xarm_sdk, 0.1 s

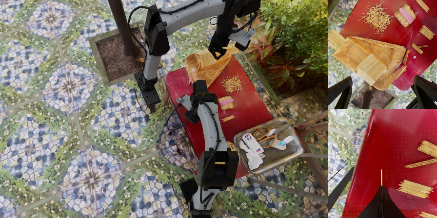R 157 62 50, -1 -2 -100, 92 40 -2, 0. L 340 254 251, 15 -19 -97, -77 -64 1, 88. Camera -49 -45 876, 10 23 -97, 92 -39 0
right.set_servo_cartesian([156.9, 61.6, 50.3, -179.1, 0.8, 113.5])
right.set_gripper_position(1)
left.set_servo_cartesian([340.3, 253.7, 251.2, 179.6, -14.2, -49.9])
left.set_gripper_position(763)

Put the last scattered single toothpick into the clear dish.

right.set_servo_cartesian([157.5, 64.2, 50.2, -179.3, 0.5, 113.4])
right.set_gripper_position(0)
left.set_servo_cartesian([340.1, 253.6, 251.0, 179.5, -14.2, -49.9])
left.set_gripper_position(768)
